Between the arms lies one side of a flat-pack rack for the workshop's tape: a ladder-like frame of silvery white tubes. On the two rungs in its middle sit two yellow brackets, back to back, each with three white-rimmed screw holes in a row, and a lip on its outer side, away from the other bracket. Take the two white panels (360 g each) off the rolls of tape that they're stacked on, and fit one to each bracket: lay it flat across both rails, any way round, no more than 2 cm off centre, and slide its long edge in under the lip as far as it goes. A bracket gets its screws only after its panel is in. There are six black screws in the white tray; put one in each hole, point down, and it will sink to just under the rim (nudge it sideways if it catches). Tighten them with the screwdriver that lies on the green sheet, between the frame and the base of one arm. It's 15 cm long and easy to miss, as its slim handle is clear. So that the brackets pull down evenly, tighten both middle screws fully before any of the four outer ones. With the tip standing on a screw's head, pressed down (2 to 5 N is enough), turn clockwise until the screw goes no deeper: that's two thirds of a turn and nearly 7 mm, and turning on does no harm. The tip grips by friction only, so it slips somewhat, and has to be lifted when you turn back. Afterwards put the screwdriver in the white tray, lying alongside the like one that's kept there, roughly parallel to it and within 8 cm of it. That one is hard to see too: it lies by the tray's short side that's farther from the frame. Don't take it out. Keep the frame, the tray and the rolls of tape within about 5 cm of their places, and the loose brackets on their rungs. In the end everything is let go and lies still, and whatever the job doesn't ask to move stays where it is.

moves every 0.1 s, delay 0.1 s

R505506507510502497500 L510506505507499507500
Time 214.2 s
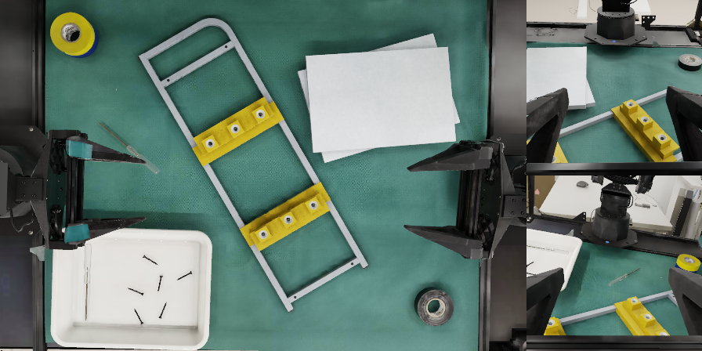C592 R550645239400501501501485599070 L464650243600510500501493400070

R510512513520504494500 L520512511514498514500
R518524524535507487500 L537517521525500524500
R524530531545508482500 L549520529532502532500
R528535536549507476500 L556522533534508535500
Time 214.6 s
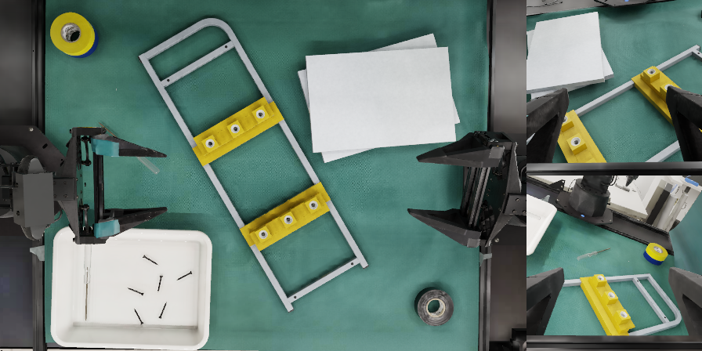C592 R554651245401510508503455589070 L472657247595532504499515401070

R529536537548505472500 L557523534532512536500
R529536537543501467500 L557523533526516534500
R530536537538500464500 L557522533524519532500
R530535537528496459500 L558520534521523529500
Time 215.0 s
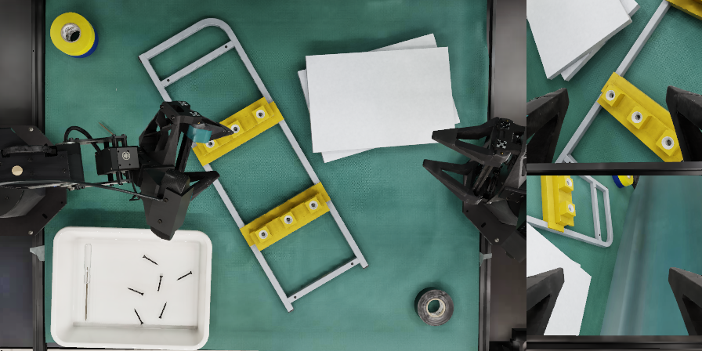C592 R565665259411535528480413545070 L491669258571569509466546418070

R529531535522493457500 L557519534519525527500
R529530535511489455500 L557518534516528524500
R528532532504484453500 L557517535514530522500
R529532533492480458500 L557515534512531518500
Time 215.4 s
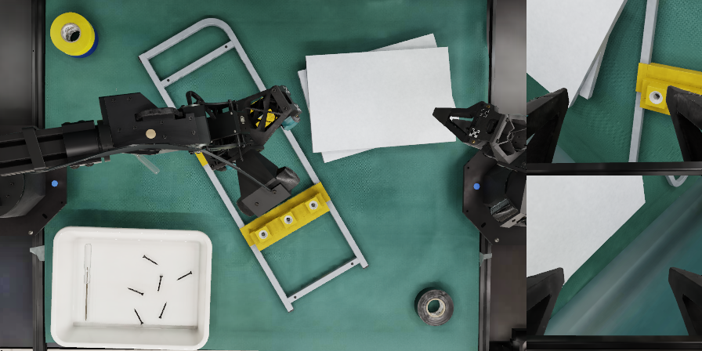C592 R579679274443575534424436512070 L515683270541591506420539455070

R528531531484476462500 L556513534510531515500
R524536527480480473500 L544515527507525509500
R517541520480482483500 L532518521505517504500
R508538511488490492500 L518515513503509500500
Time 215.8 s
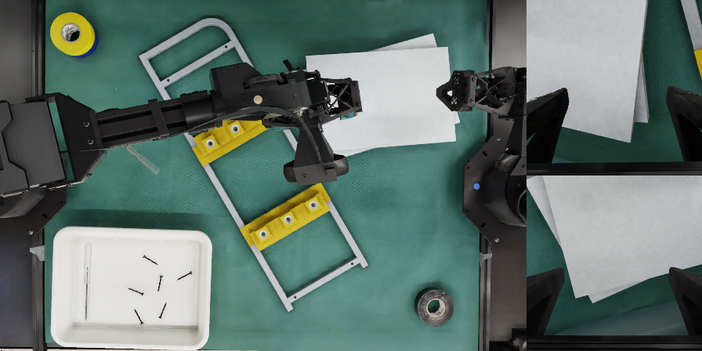C592 R587691283469595508405469498070 L530695278526597503405526486070

R502533505495497498500 L510509508502503497500
R498518501 L507494505501500495500
R500508498 L505485505501500495500
R500502496 L502483504500500496500
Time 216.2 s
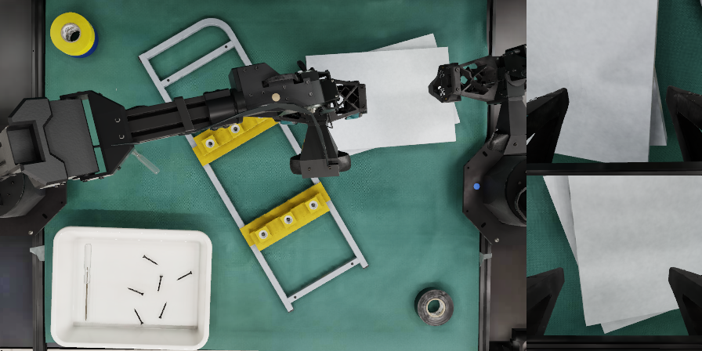C592 R588701286473596500404473494070 L533704279525597503404525492070

R500501496 L501482504500499497500
R501501497 L501481504500499497500
R501501497 L501481505501499497500
R501500497 L501482504501499497500
